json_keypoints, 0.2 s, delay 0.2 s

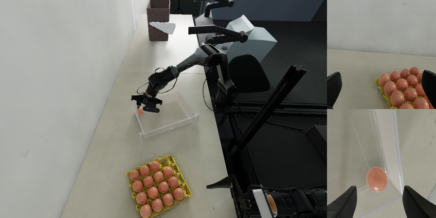R 466 -172 104, 38 -14 -92, 92 17 35, 54. L 185 309 224, 99 8 -12, 9 -99 5, 98. Camera 330 399 736, 3 -66 -75, -100 -5 0
{"right": {"points": [421.0, -155.2, 213.6, 432.4, -178.1, 90.7, 500.0, -165.4, 116.6]}, "left": {"points": [66.2, 299.7, 238.6, 190.1, 250.7, 226.9, 179.7, 368.3, 220.7]}}

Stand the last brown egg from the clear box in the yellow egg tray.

{"right": {"points": [442.2, -169.2, 204.3, 442.7, -199.8, 82.5, 512.4, -183.2, 101.1]}, "left": {"points": [66.3, 299.5, 238.6, 190.2, 250.5, 226.8, 179.8, 368.0, 220.6]}}
